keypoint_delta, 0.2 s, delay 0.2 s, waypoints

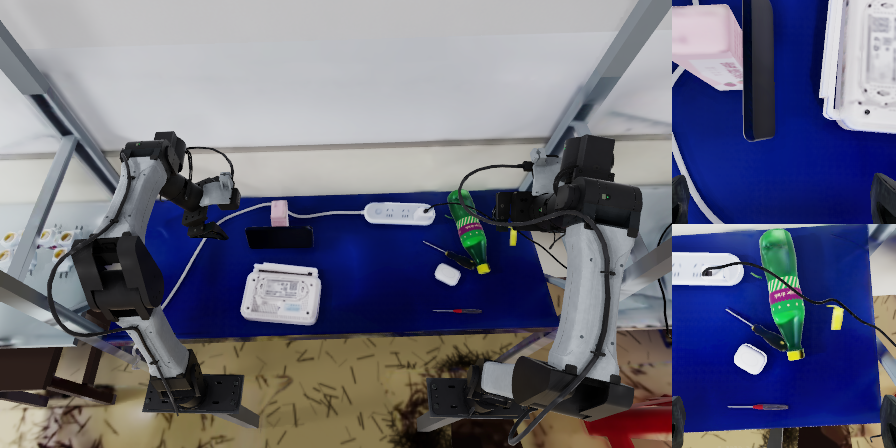R 340 653 404, -1 88 48, 100 2 -2, 97. L -264 796 488, 50 87 1, 0 1 -100, 88. Camera 972, -1 86 51, 100 1 0

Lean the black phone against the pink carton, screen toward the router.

done
